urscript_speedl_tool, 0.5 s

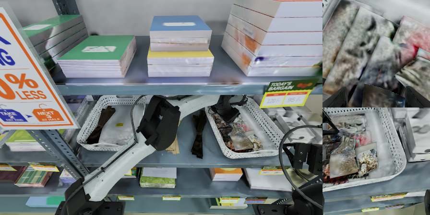R 406 364 226, 10 58 81, 99 -2 -11, 98. L 304 484 474, 49 82 28, 47 2 -88, 57. Camera 550, -1 67 75, 100 2 0

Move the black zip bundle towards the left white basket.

speedl(in_tool([0.000, 0.000, 0.000, 0.00, 0.00, 0.00]), a=5) # right
rq_move(0) # right
speedl(in_tool([0.103, 0.019, -0.017, 0.29, 0.41, -0.15]), a=5) # left
rq_move(107) # left
